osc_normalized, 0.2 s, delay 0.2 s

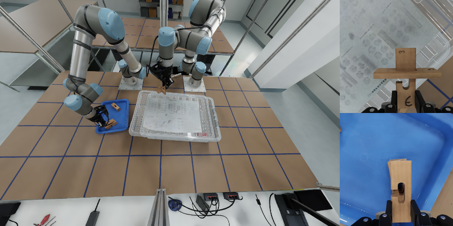R 553 -468 73, -2 1 -100, 83 56 -1, 29. L 364 17 318, 0 0 -100, -75 -67 0, 28. Camera 870 7 819, -49 7 -87, 2 100 6

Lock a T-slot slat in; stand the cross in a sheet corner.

[-0.002, 0.208, 0.265, 0.113, 0.129, 0.110, 1.00, 0.041, 0.011, 0.001, 0.005, -0.001, -0.339, 1.00]
